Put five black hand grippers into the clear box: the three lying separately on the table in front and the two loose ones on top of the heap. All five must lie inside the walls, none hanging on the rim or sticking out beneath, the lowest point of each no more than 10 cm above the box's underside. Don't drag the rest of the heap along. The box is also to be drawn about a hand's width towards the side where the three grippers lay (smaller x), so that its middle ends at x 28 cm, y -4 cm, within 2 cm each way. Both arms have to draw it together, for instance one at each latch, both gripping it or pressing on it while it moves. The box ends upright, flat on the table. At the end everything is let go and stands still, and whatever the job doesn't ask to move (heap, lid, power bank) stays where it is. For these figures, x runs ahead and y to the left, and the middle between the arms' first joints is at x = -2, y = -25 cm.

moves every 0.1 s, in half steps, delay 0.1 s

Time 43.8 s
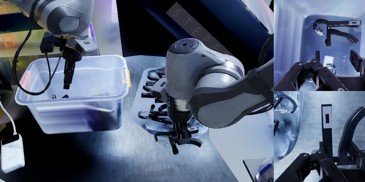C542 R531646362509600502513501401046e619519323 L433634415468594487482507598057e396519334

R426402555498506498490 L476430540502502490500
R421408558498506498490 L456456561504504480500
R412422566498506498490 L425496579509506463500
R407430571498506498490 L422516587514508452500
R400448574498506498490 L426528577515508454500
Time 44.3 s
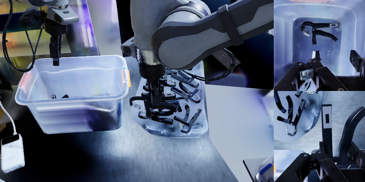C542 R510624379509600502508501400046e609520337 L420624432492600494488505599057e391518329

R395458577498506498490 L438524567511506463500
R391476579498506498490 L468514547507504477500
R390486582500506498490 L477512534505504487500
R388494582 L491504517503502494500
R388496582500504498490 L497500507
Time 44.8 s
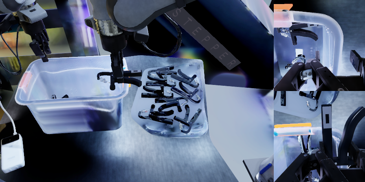C542 R482618400509600501504501400046e590531366 L410628443512599501492500600057e388518332

R400514576
R409534572498504498490
R441576550
R467602532
R495624515
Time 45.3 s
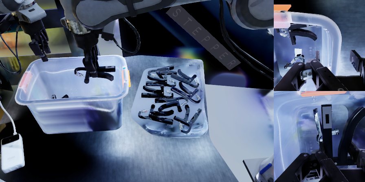C542 R462633415511599500501500400046e571552380 L410628443512599501492500600057e387518332

R505628507
R510612500
R508592502
R506554503
R506536503
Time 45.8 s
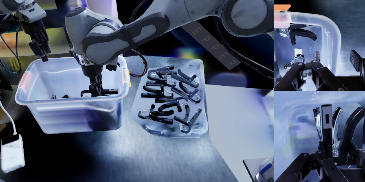C542 R464659415510599500501500400046e568558384 L410628443512599501492500600057e388518332

R504514503
R502506502
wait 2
R500508500
R500514500498500500490
R500514502
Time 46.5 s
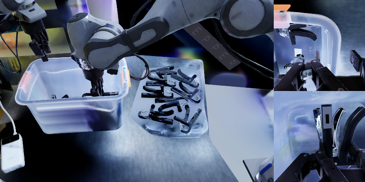C542 R464662415510599500501500400046e568559384 L410628443512599501492500600057e388518332

R500514502496500499490
R500512502
R500512500
R500512500496500499490
R500512500
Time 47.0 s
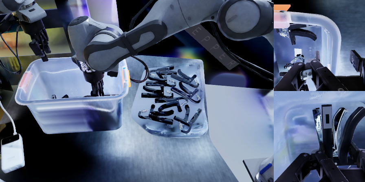C542 R464664415511599498501498400046e567561385 L410628443512599501492500600057e388518332

R500512500496500501490
R502512500
R502514500496500499490
R502514498
R498514500
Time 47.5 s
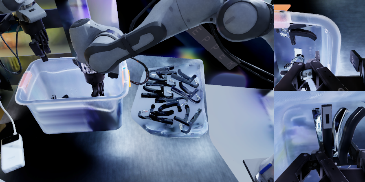C542 R464668416511599495501495400046e567563386 L410628443512599501492500600057e388518332

R500512500
R500510500
R500514500
R500514500
R500514500
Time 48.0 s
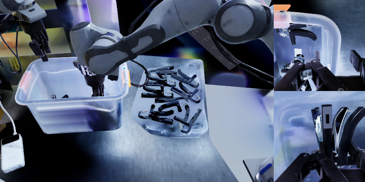C542 R464670415511599495501495400046e566565386 L410628443512599501492500600057e388518332

R500514502
R500514502
R500516502
R500500500
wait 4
R500500500500500500520
R500498500500500500520
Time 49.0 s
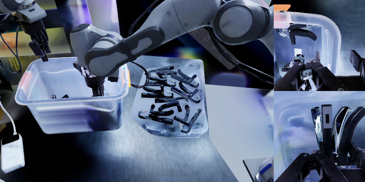C542 R464671415511599495501495400046e566565386 L410628443512599501492500600057e388518332

R500496500500500500520
R500496500500500500513
R500486500500500500505
R500476500
R498436502
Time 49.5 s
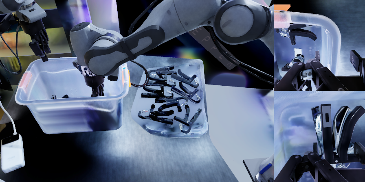C542 R464668416510599496501495400067e566563385 L410628443512599501492500600057e388518332

R496408501
R494380501498500498490
R496378499498500498490
R500382490498500500493
R504386480
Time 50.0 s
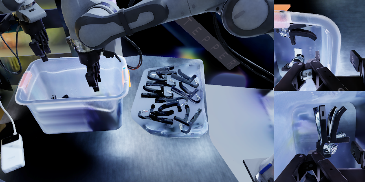C542 R462639416510599495500495400057e570554381 L410628443512599501492500600057e388518332

R519412455500498502500
R528440432502496502500
R542486408504494509500
R546506399506492513500
R548522412504494513500
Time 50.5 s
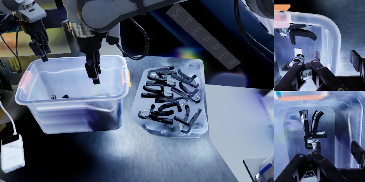C542 R469625397505600498505498400057e579539372 L410628443512599501492500600057e388518332

R536520430502496511500
R520514459501498506500
R515510474
R504502489
hold
